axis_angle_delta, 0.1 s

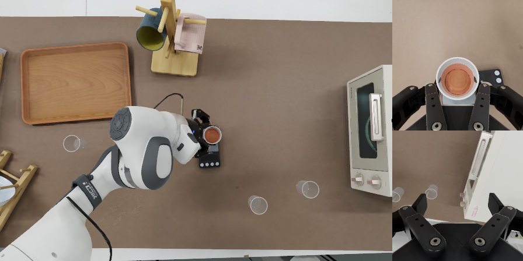R 502 -452 373, -8 -5 -100, 22 -98 3, 87. L 490 -67 84, -1 -59 -81, -100 5 -2, 50. Camera 434 -16 865, 9 0 -100, 0 -100 0

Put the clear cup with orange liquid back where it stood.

left position: -0.5 0.7 1.1; rotation: 0.69 0.58 -0.42 1.6; gripper: 5.1
